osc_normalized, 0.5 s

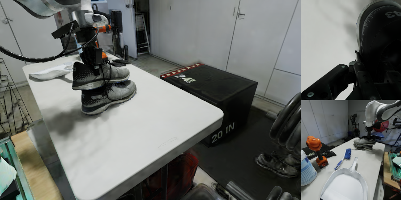R 428 22 162, -11 -33 -94, -11 94 -32, 20. Camera 145 -606 436, 57 63 -53, 73 -68 -3

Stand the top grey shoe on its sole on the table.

[0.005, 0.009, 0.189, 0.000, 0.004, 0.002, 1.00]
